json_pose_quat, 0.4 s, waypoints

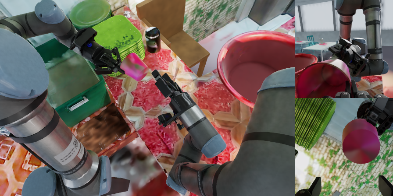R 433 87 458, 72 67 15, -46 30 84, 87. L 422 221 464, -41 -90 -13, -91 41 -3, 5. Camera 87 8 964, 42 18 -89, 19 -98 -10
{"right": {"position": [0.433, 0.087, 0.458], "rotation": [0.484, 0.085, 0.645, 0.585], "gripper": 0.087}, "left": {"position": [0.422, 0.221, 0.464], "rotation": [0.548, 0.399, -0.637, 0.367], "gripper": 0.005}}

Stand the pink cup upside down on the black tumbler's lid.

{"right": {"position": [0.459, 0.134, 0.466], "rotation": [0.461, 0.135, 0.609, 0.632], "gripper": 0.088}, "left": {"position": [0.485, 0.233, 0.483], "rotation": [0.546, 0.444, -0.544, 0.457], "gripper": 0.000}}
